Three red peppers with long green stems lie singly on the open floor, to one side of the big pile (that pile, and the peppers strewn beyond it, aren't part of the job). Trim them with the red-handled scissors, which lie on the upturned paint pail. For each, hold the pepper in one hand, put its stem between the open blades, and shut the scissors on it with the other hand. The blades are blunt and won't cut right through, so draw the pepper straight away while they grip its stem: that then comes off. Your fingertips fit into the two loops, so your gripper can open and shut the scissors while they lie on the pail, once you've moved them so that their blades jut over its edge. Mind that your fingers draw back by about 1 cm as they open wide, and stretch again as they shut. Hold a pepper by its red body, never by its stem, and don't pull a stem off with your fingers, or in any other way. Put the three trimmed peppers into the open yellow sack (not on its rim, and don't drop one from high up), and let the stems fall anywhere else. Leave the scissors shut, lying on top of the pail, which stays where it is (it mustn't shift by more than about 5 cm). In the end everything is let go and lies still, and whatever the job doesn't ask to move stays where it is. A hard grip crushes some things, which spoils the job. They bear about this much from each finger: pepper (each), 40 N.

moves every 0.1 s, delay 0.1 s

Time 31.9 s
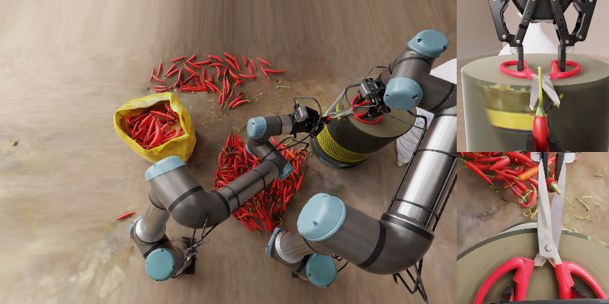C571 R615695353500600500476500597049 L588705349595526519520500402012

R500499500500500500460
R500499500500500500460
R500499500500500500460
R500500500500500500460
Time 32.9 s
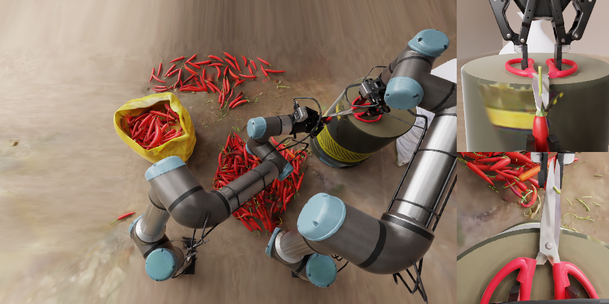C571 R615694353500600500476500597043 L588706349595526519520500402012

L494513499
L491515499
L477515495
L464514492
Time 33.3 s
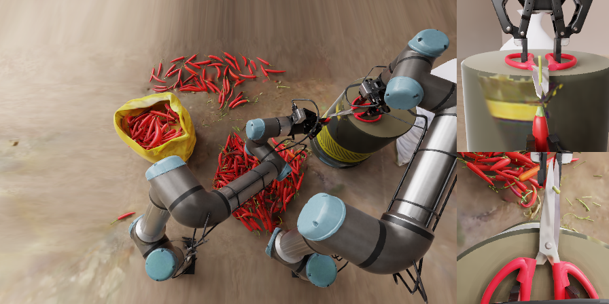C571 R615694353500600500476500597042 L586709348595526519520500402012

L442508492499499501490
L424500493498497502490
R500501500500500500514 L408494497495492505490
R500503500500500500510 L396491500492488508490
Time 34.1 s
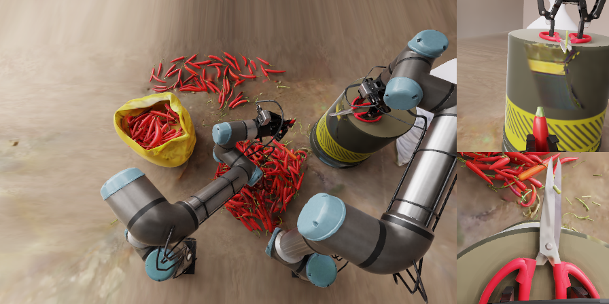C571 R615695353500600500476500597059 L546709349586541530536493407012

R500507499500500500529 L381488507479471521490
R499506499500500500522 L381488507478470521490
R499504499500500500516 L380488507477470521490
R499502499500500500510 L380487507477470520490
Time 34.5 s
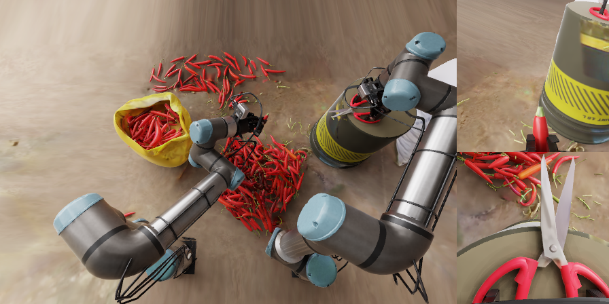C571 R615697353500600500476500597083 L518706353568561540559486420012

R499501499500500500505 L380486507476470520490
L380484507476471519490
L380484506475471519490
L381485506475472518490
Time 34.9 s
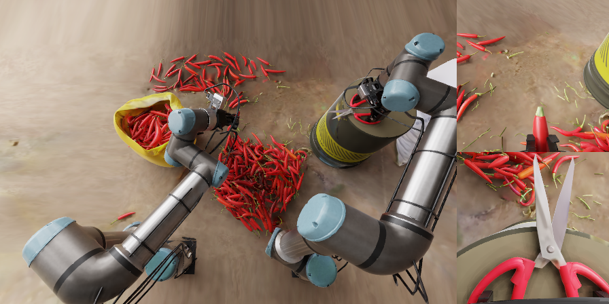C571 R615697353500600500476500597088 L489704356546579540579485440012

L381486506475472518490
L381487506474472517490
L381490506474473516490
L381494506473473516490
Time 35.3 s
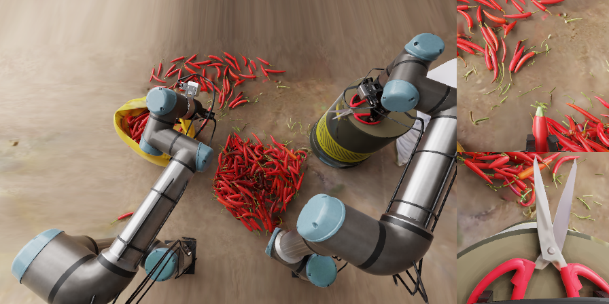C571 R615697353500600500476500597088 L461701359524592530592488463012

L381498506473475514490
L381502506474476513490
L383509506477479511490
L384516506480483509490
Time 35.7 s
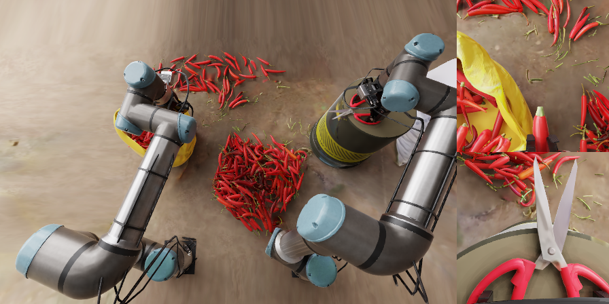C571 R615697353500600500476500597088 L433701362507599512599495485012

L393526506486487506490
L401535506490491504490
L420543505494495503490
L435549504497497502490
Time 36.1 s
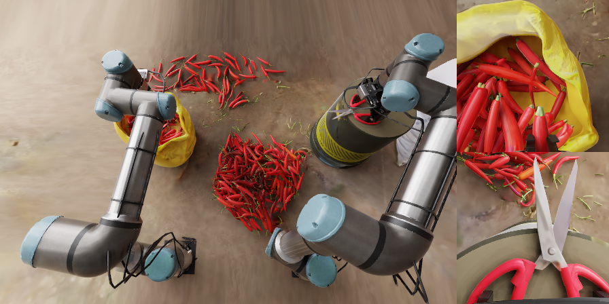C571 R615697353500600500476500597088 L408708364501600501600499496012

L455549503
L469548502
L481539501
L489530501
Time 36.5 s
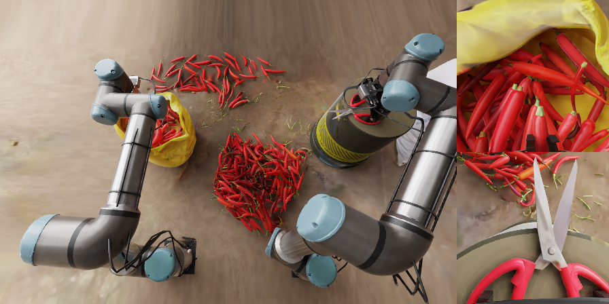C571 R615697353500600500476500597088 L397719365500600500600500497012

L494520500
L497512500
L498506500
L499503500
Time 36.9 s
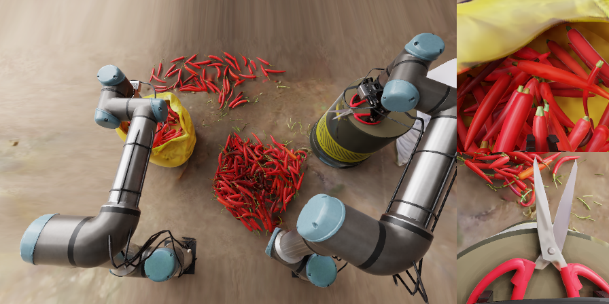C571 R615697353500600500476500597088 L396724365500600500600500497012

hold
hold
hold
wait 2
L500499500500500499519
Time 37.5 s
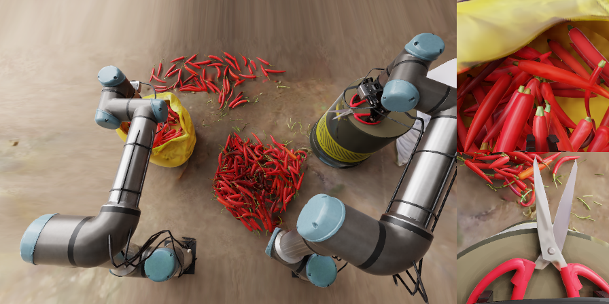C571 R615697353500600500476500597088 L396724365500600500600500497012

L500499500500500499519
L500493500500500499521
L500488500500500500521
L499472496500500500520
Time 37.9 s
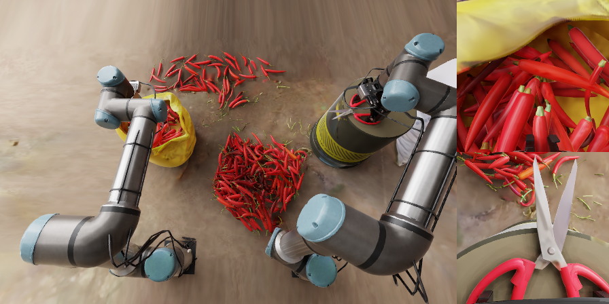C571 R615697353500600500476500597088 L396724365500600500600500497030

L497458492
L492444475500495500500
L486434458500491500500
L478442434500478500512
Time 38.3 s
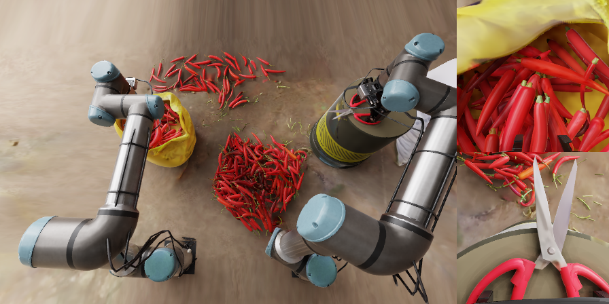C571 R615697353500600500476500597088 L395714362500600499600500499033

L472452416500467500512
L468470402500456500512
L466487394500448500512
L465502391500443500506
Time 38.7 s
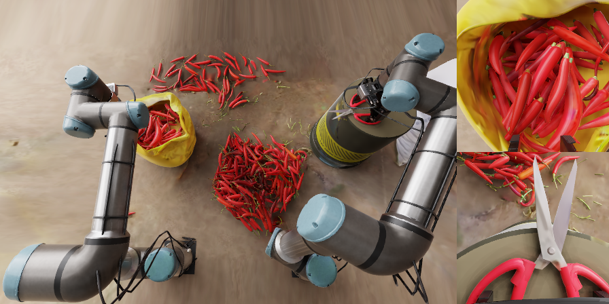C571 R615697353500600500476500597088 L387703342500600499596500527045

L465512389500440500500
L466522390500439500500
L466529391500438500500
L467538394500438501500
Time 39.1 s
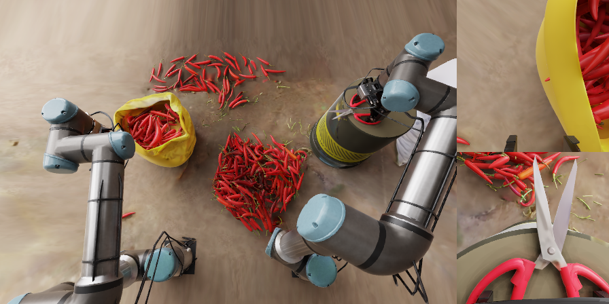C571 R615697353500600500476500597088 L377706316500600499571500570045

L468545397500438501500
L470557403500438501500
L471566408500438501500
L474578418500438500500
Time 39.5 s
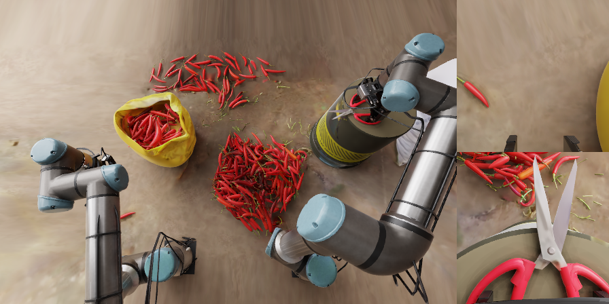C571 R615697353500600500476500597088 L368717292500600499527501596045

L477588426500439500500
L480594437500447500500
L484598444501455500500
L488592457500468500500
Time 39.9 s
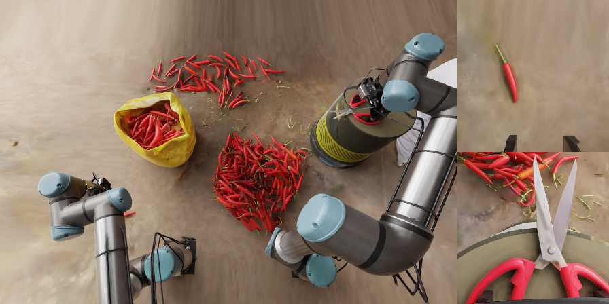C571 R615697353500600500476500597088 L362739276500600499479501598045

L491585466500479500500
L494567478500488500500
L497551486500493500500
L499533492500497500500
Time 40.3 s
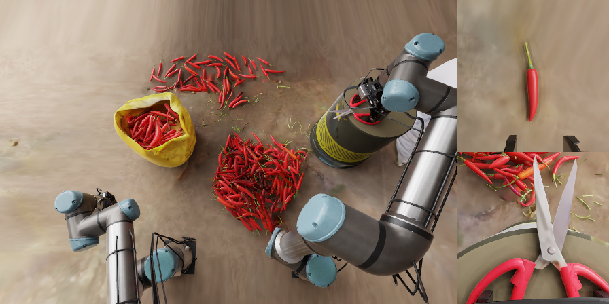C571 R615697353500600500476500597088 L359758268500600500463501593045

L500520495
L500511497
L500505498
L500502499
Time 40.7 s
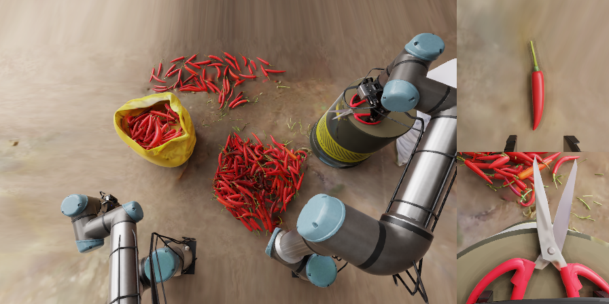C571 R615697353500600500476500597088 L359762267500600500462501592045

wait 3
L497504499
L493508497
L484520494500499500500
L476531490500498500500
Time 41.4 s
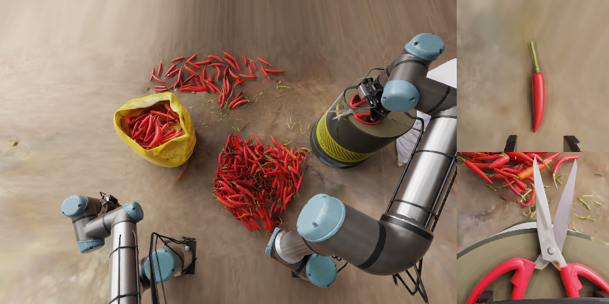C571 R615697353500600500476500597088 L358764267500600500462500592045

L473542489
L473550488
L479550490
L484548493
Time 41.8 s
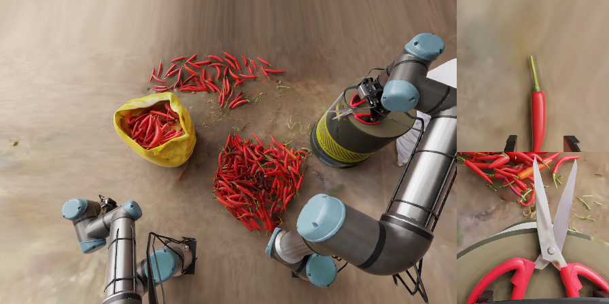C571 R615697353500600500476500597088 L352774264500600500460500592045

L490538495
L494529497
L497519498500499500485
L498511499500499500485
